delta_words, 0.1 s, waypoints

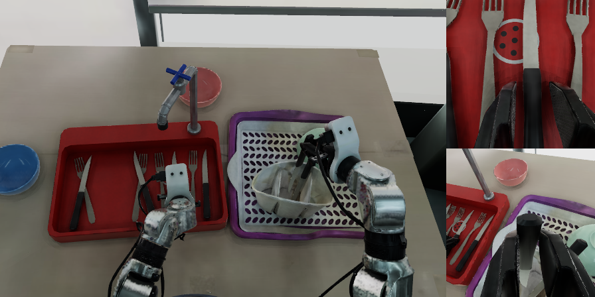R 205 636 407, -45 47 76, 88 12 45, 16. L -62 862 406, -11 73 68, 99 0 17, 28. Camera 885, 5 85 53, 100 -6 0

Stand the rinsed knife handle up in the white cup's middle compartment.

R right 12 down 43 away 19 tipnear 9 cw 4 tipleft 3 close 16 L left 2 down 8 near 1 tipaway 0 close 1
